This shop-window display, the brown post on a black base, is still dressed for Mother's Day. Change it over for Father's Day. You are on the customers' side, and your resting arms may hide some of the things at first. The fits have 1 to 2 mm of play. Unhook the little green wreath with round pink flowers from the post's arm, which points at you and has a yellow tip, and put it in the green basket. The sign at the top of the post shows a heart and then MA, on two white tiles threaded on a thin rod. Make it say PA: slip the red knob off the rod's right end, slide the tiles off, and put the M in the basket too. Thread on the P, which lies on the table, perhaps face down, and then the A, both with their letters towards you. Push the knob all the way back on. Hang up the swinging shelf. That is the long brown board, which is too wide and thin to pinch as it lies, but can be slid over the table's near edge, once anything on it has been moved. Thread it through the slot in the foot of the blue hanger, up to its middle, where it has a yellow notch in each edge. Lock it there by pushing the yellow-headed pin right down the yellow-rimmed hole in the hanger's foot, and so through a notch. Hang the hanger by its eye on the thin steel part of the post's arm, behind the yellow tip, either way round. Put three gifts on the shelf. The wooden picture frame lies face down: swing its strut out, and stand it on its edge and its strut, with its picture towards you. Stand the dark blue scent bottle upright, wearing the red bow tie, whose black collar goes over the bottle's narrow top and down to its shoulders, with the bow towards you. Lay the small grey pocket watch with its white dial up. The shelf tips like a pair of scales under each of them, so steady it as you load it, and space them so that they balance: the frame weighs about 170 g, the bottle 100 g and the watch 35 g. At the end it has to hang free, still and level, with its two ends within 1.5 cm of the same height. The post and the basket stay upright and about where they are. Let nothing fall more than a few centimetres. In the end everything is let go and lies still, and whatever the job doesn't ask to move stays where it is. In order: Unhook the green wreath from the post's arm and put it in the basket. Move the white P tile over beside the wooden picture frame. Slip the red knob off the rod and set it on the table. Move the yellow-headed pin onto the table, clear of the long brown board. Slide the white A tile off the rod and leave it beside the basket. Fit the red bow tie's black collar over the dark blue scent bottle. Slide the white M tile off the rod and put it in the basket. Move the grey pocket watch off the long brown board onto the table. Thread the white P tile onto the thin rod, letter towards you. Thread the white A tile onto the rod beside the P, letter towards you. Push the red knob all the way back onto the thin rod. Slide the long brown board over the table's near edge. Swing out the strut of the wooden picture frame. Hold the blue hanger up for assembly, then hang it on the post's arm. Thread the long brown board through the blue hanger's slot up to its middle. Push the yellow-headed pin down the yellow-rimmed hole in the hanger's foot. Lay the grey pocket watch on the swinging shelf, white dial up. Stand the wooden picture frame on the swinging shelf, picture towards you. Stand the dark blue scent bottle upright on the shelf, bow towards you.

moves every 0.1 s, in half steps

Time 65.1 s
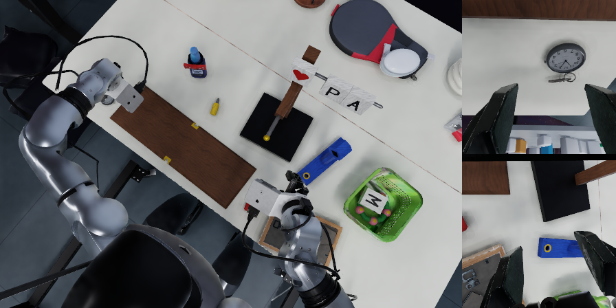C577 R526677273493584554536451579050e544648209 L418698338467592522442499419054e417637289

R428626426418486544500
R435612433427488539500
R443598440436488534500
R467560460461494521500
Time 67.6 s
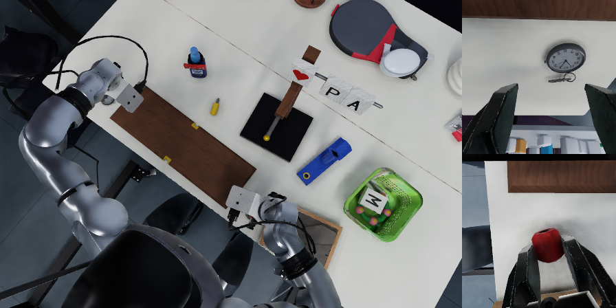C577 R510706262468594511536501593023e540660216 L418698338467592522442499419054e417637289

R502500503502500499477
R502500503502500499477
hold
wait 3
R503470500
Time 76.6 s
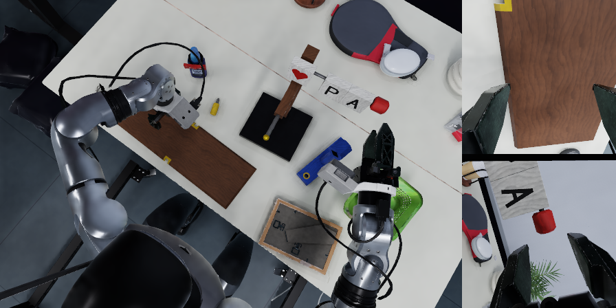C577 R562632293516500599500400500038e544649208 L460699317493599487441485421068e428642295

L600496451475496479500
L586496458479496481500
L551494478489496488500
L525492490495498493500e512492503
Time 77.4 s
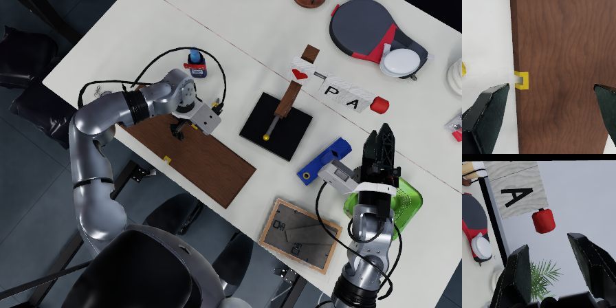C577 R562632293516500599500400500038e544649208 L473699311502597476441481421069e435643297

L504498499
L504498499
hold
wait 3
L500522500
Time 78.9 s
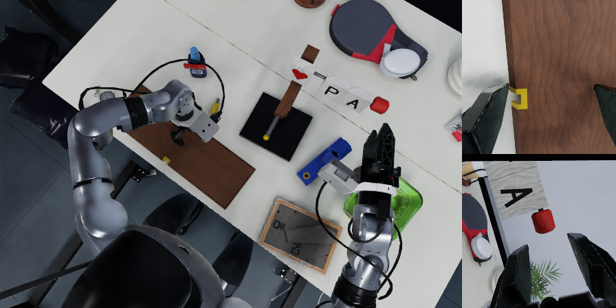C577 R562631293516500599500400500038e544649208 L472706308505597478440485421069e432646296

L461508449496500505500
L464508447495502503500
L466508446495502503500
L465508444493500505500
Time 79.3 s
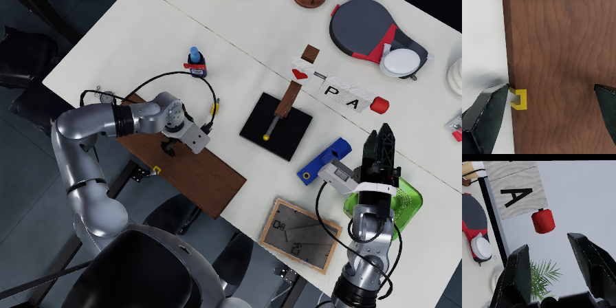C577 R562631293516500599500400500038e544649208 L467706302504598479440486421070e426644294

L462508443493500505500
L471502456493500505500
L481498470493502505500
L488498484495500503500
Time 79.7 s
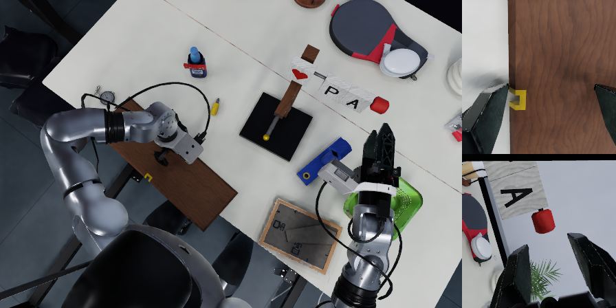C577 R562631293516500599500400500038e544649208 L463706296503597477440484422070e423642293

L491500491
L493502493
L494502495
L494502495
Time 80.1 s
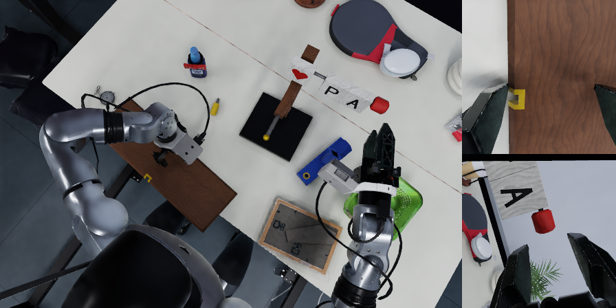C577 R562631293516500599500400500038e544649208 L463706296503597477440483422070e422642292

L494502495
L495502496
L495502496
L496502498
L496502498
L496502498
L496502498
L496502498
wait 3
R494532477478494503500
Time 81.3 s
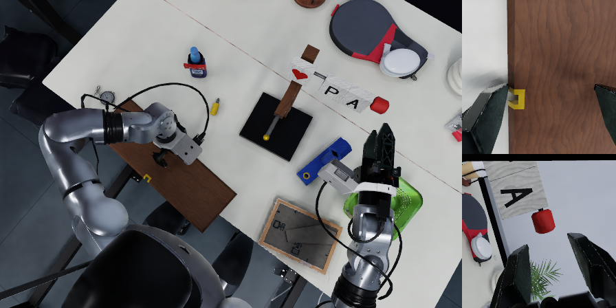C577 R562632293516501599500400501038e544649207 L463706295503597477440483422070e422642292

R487562458455488510500
R478592437436482514500
R470602430430478518500
R471608422425478519508
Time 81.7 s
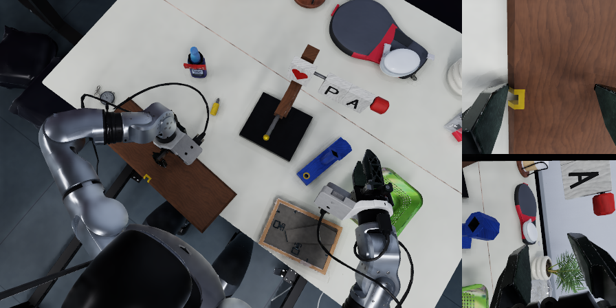C577 R559647282505538592505408538040e544644200 L463706295503597477440483422070e422642292

R470610420423478520508
R475614417421478520509
R476616414419478521505
R477616413419480521507
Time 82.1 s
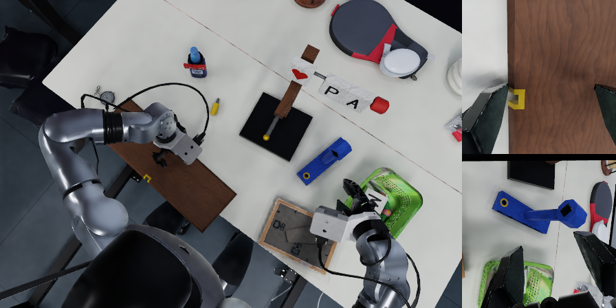C577 R554666267488576564506436577051e544642199 L463706295503597477440483422070e422642292

R477616413421480520505
R476616411421480520506
R478612410420480518500
R481600418428484517500
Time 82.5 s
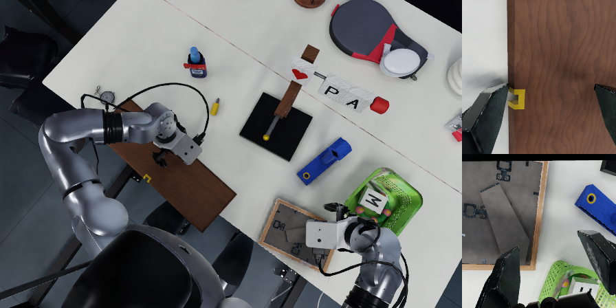C577 R550685253473594521500478597057e544645203 L463706295503597477440483422070e422642292

R485586427436486514500e503506532
R492552451460492509500e504496519
R496528471479498505500
R499516481491502504500
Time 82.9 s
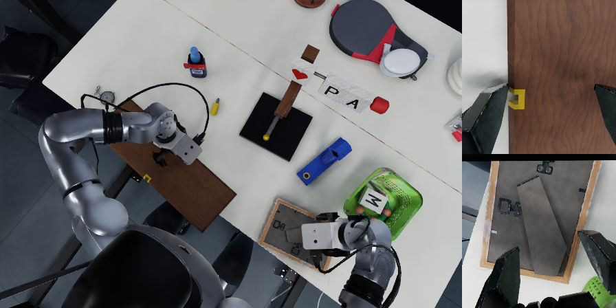C577 R548692247468595500495498600057e545646207 L463706295503597477440483422070e422642292

R500508490
R501506492
R500504493
R501504494
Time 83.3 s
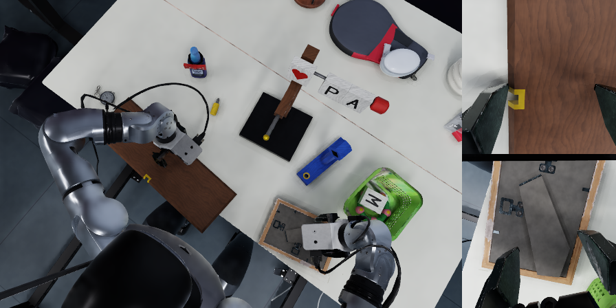C577 R548693246468595499495499600057e545646207 L463706295503597477440483422070e422642292

R501502494
hold
hold
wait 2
R493522500
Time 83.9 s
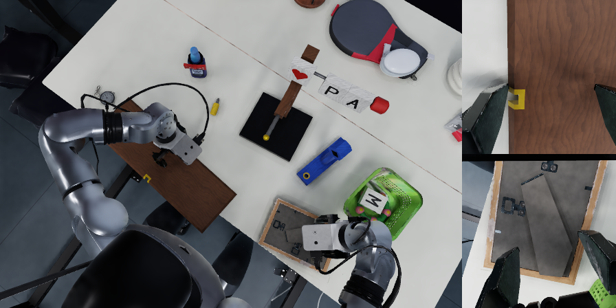C577 R548693245467594499496500600057e545646207 L463706295503597476440483422070e422642292

R486544500499500498500
R486544500
R488532504
R492522503e502492503
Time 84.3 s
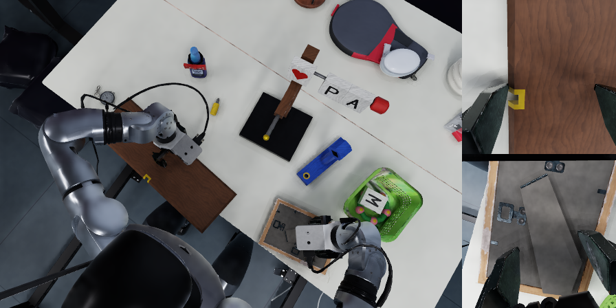C577 R546700245468595498496500600057e544648206 L463706295503597476440483422070e422642292

R492520503e503490505
R494512502
R494508502
R497504502500498500460
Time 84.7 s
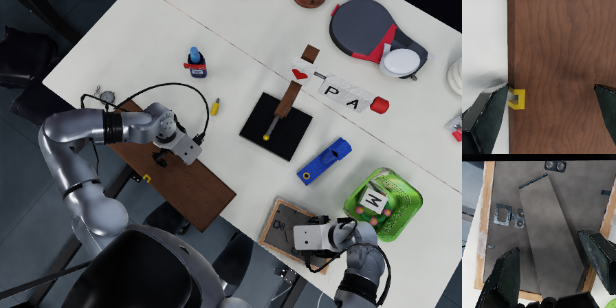C577 R546701245469595499496500600050e544647207 L463706295503597476440483422070e422642292

R495504503500498500460
R497504500500498500460
R497504500500498500461
R497504500500498500461
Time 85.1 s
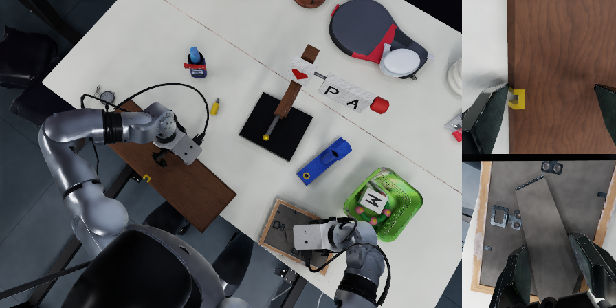C577 R546701246468595499496500600039e544647207 L463706295503597476440483422070e422642292

R497504500500498500461
R497502500
R497502500
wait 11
R497496500502500489490
R500490500504500478490
R500482500506502464490
R500480500509500457490
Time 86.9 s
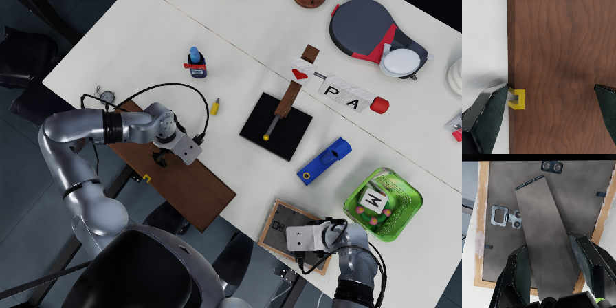C577 R545700245482598501495498600039e544643203 L462706295503597476440483422070e422642292

R498478501509500454490
R497478502510500451490
R495478503511502453490
R494478502511502453490
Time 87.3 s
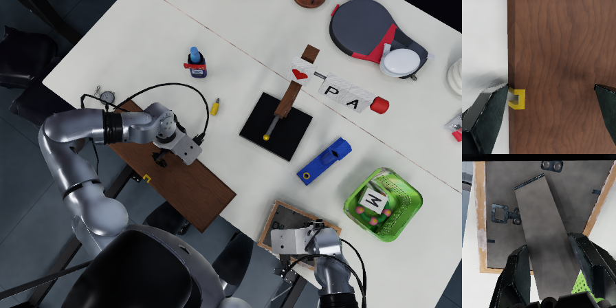C577 R544696245510599506494495600039e544639198 L462706295503597476440483422070e422642292

R496480501508502463490
R498482501506502471490
R503476500504502482490
R504468502505502489490
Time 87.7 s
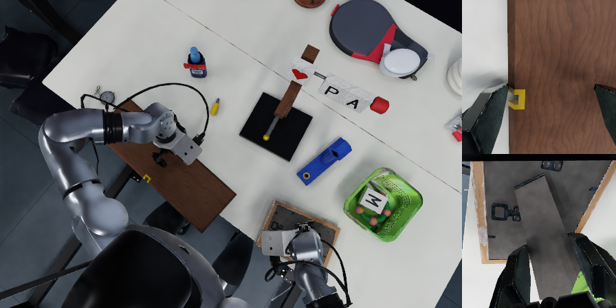C577 R543694245524597508493493599039e543639198 L462706295503597476440483422070e422642292

R504472502504500495490
R506480505
R505490504
R506490505
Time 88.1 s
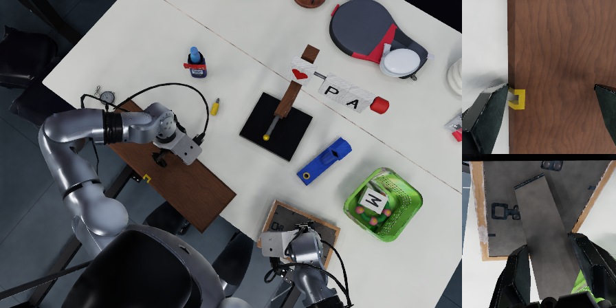C577 R543692245525597509492493599039e543638197 L462706295503597476440483422070e422642292

R508490504
R508490504
R505494504
R504496502
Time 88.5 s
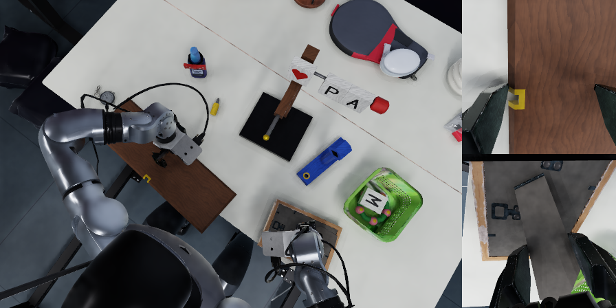C577 R544691245525596510492492599039e543637197 L462706295503597476440483422070e422642292

hold
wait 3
R504486499500504503490
R508472501499506508490
R519474489500510514490
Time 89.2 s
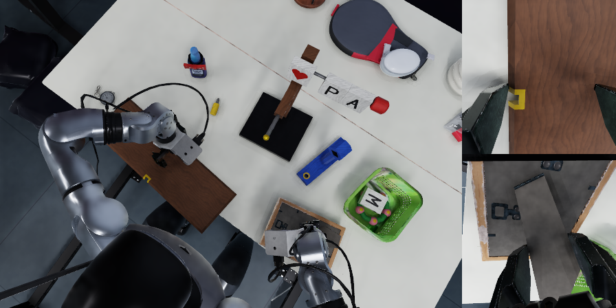C577 R545688245524597509495492600039e542635196 L462706295503597476440483422070e422642292

R526486474501514519490
R540500442503522522490
R545508426504526527490
R555514404504530529490
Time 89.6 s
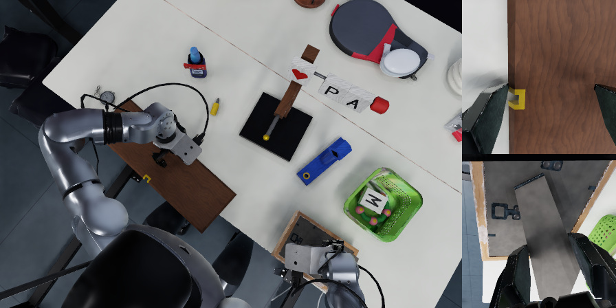C577 R554687234514599507511492599039e538627190 L462706295503597476440483422070e422642292

R555518402508532531490
R555518402505532528490
R549518411506528525490
R534522437503520518490
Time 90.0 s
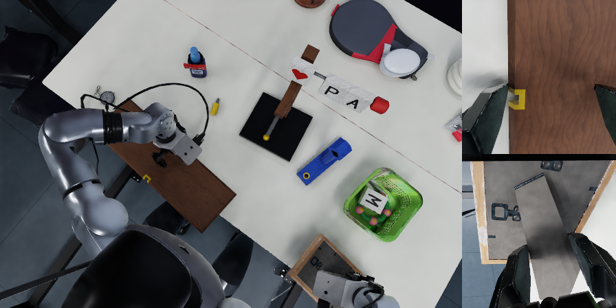C577 R563690218501600508528492596039e536624187 L462706295503597476440483422070e422642292

R519528457501514512490
R507528478500508507490
R502528486500506503490
R500520490498502501516
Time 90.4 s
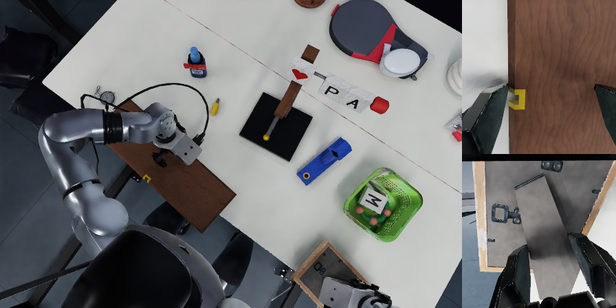C577 R565694216498599510532491594039e537626188 L462706295503597476440483422070e422642292

R502512489497502500516
R499508491497502502514
R497506490
R497506490
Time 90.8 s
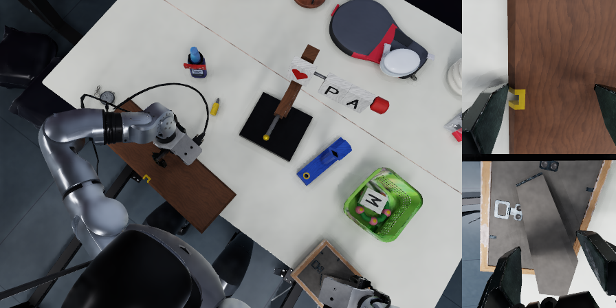C577 R565694216498600510532491594054e537627188 L462706295503597476440483422070e422642292

R499504491
R500504493
R499502496
R498502497
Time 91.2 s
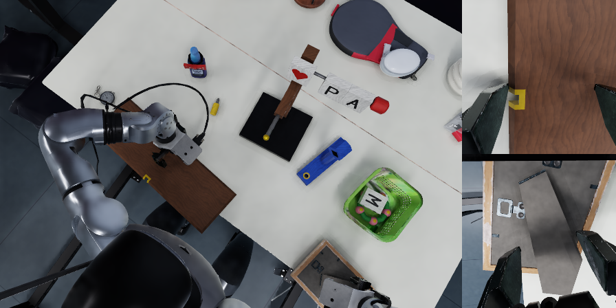C577 R565695215498600509533493594054e537627188 L462706295503597476440483422070e422642292

hold
hold
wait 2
R498506504498500497500
R497512507494500492500
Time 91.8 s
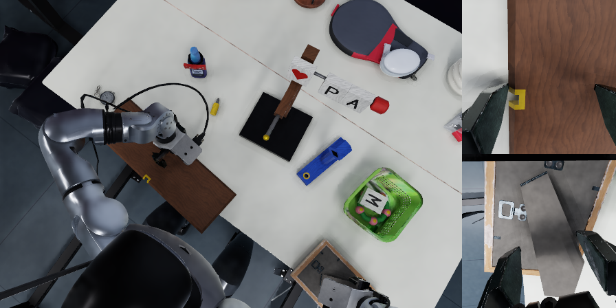C577 R564695215498600508533493594054e537627188 L462706295503597476440483422070e422642292

R497514507492498489500
R499514508491498487500
R502508506494498492460
R503502505498500494460
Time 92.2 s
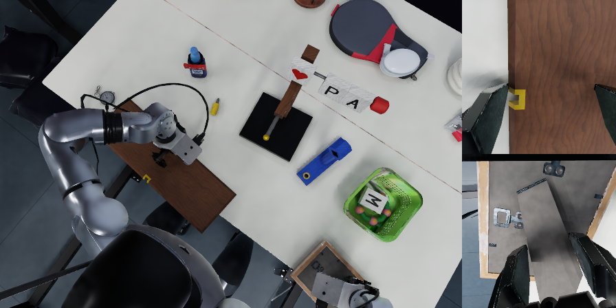C577 R563698216502600504533496594040e537627188 L462706295503597476440483422070e422642292

R502500503499498498460
R502500503499498498461
R504500502499498498461
R502500503500498497461
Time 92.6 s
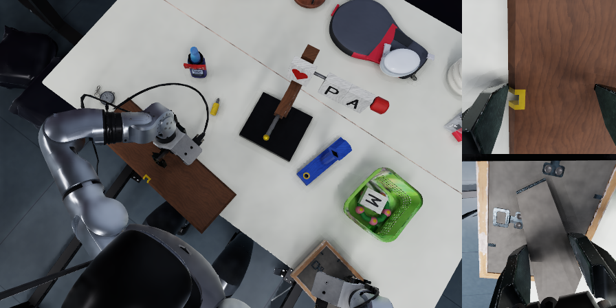C577 R563698216503600504533496594039e537627188 L462706295503597476440483422070e422642292

hold
hold
hold
hold
R498496501499500491490
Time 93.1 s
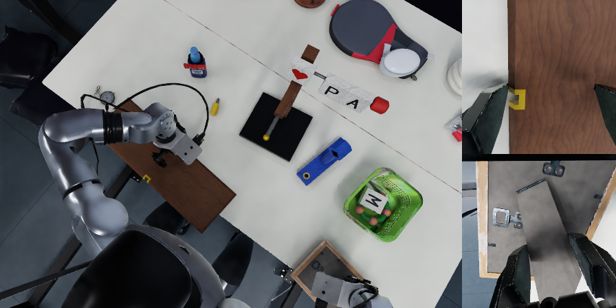C577 R564698216504600503532496595039e537626188 L462706295503597476440483422070e422642292

R497492500496500481490
R494488499494500470490
R494486499492502464490
R493488500492500469490
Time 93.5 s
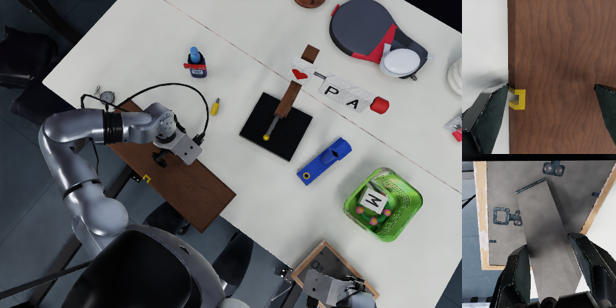C577 R563695217520598500531494595039e535623187 L462706295503597476440483422070e422642292

R494490499493500473490
R498494497496500483490
R499498496499502491490
R502498496498502497517
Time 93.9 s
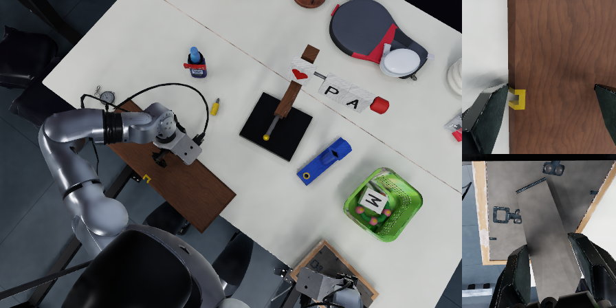C577 R562695217529596499530492595039e534621187 L462706295503597476440483422070e422642292

R504498495499502498517
R504500495499500498514
R502500496
R502500496
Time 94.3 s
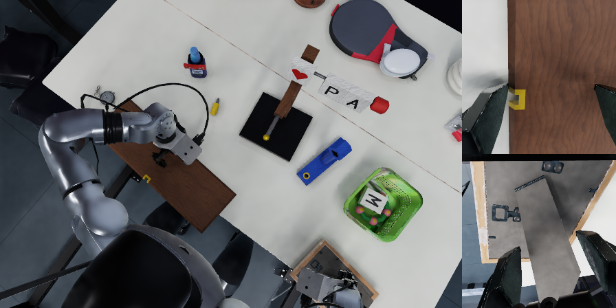C577 R562694217530595499530492595054e534621187 L462706295503597476440483422070e422642292

R499500496
hold
hold
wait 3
R484484516 L501476502
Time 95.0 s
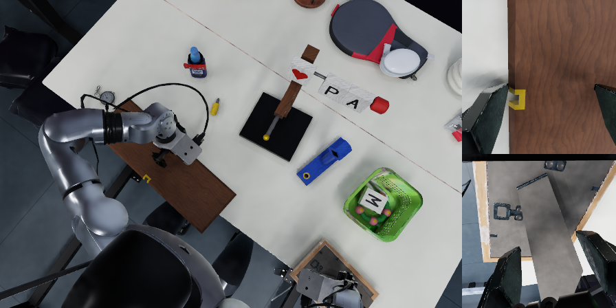C577 R562694216530595498530493595054e534621186 L462706295502597476440482422070e421641292

R470468531 L501452502499500498500
R464462550509506506500 L492450499505506489500
R466464559515510511500 L487458502514510478500
R479476567531520522500 L455478493527524461494
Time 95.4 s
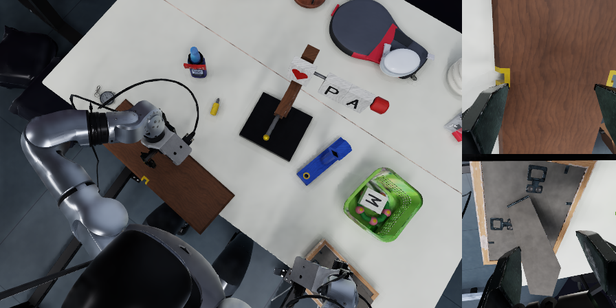C577 R557688224527596502533488594054e533620186 L455700294504597477440484422069e416635287

R487486575542526531500 L431490486536534450494
R498490583555534539500 L414496476542548438490
R500488593562538542500 L414500466542558431493
R501486598564540545495 L406502464543554430490
